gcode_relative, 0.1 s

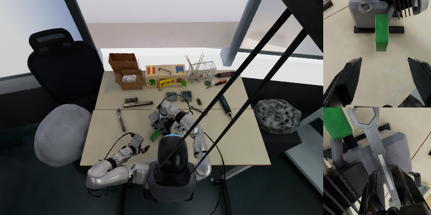R 347 57 133, 14 18 -97, 62 75 23, 14. L 177 150 147, 61 -49 -62, -62 -79 1, 63. Camera -153 33 1061, 53 2 -85, 3 -100 -1

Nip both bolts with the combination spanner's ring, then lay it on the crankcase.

T1 G91 G1 X0.2 Y0.3 Z-2.4 A0.0 B0.1 C-0.3 S0.0
T2 G91 G1 X0.0 Y0.0 Z0.0 A0.0 B0.0 C0.0 S63.5
